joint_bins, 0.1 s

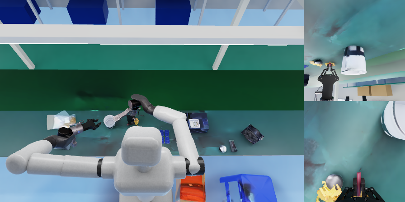R joints 76 -5 -100 -50 19 21 66, 415 125 30, -14 24 -96, 87 49 -1, 8. L joints -2 114 48 -112 100 18 26, 366 332 162, 58 -58 -57, 70 71 0, 28. Camera -193 -18 1322, 53 -2 -85, -2 -100 2

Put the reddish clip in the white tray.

136 132 131 120 131 134 134 0 128 128 128 128 128 128 128 102
